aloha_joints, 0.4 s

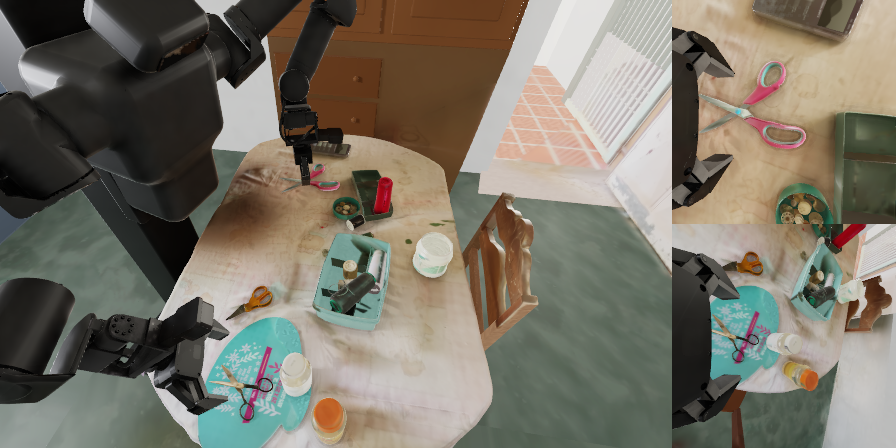R joints 64 -62 -46 -145 -62 46 2, 296 -299 102, 52 33 -79, 56 -83 2, 107. L joints 39 133 -30 -156 156 -32 21, 132 324 28, 0 0 -100, 55 -84 0, 106. Camera 543 -421 695, -25 64 -73, 93 38 1
[0.683, 2.321, -0.519, -2.717, 2.721, -0.554, 0.368, 1.00, 1.114, -1.078, -0.801, -2.537, -1.082, 0.808, 0.029, 1.00]

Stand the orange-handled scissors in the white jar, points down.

[0.683, 2.321, -0.519, -2.717, 2.721, -0.554, 0.368, 1.00, 1.208, -1.514, -0.831, -2.433, -1.381, 0.798, -0.189, 1.00]
